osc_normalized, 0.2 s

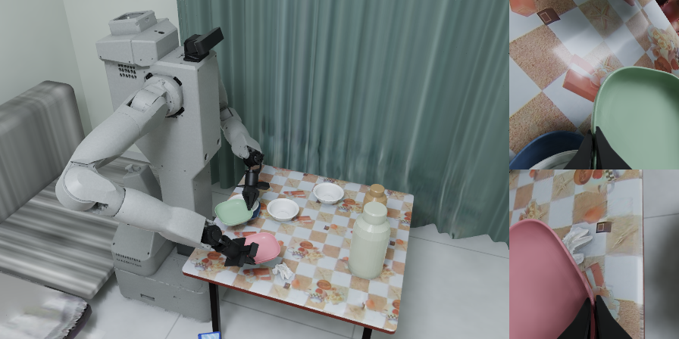R 449 -368 122, 58 37 -72, 6 -91 -41, 4. L 316 -47 84, 17 -67 -72, -63 -64 44, 2. Camera 856 -1445 1303, -29 77 -56, 94 35 0

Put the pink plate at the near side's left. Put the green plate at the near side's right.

[0.110, -0.052, 0.052, 0.006, -0.010, -0.019, 1.00, 0.003, -0.259, -0.134, 0.007, 0.002, -0.077, 1.00]
